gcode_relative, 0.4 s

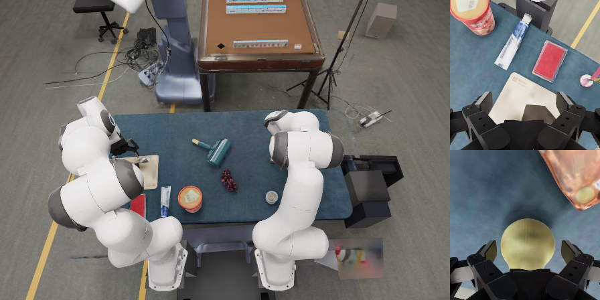R 599 -337 53, 28 19 -94, -55 84 0, 85. L 376 427 246, -31 -21 -93, -55 84 0, 85. Camera -154 -42 1238, 50 1 -86, -1 -100 -2

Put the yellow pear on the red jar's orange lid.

T1 G91 G1 X5.4 Y4.0 Z-19.5
T2 G91 G1 X-1.2 Y-0.7 Z-0.9 A0.0 B0.0 C0.0 S84.9
